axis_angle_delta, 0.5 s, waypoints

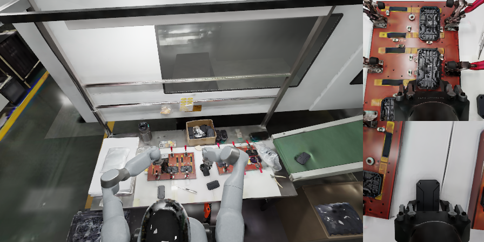R 519 -255 265, 0 0 -100, 17 -99 0, 57. L 543 62 280, 1 -28 -96, -100 0 -1, 56. Camera -60 -54 1649, 64 -2 -77, -6 -100 -3

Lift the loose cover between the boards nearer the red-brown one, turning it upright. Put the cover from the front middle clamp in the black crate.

right position: -2.4 1.5 9.3; rotation: 0.46 -0.37 0.81 17.1; gripper: 4.0
left position: 1.6 2.1 7.1; rotation: 0.65 0.67 0.36 0.2; gripper: 4.0
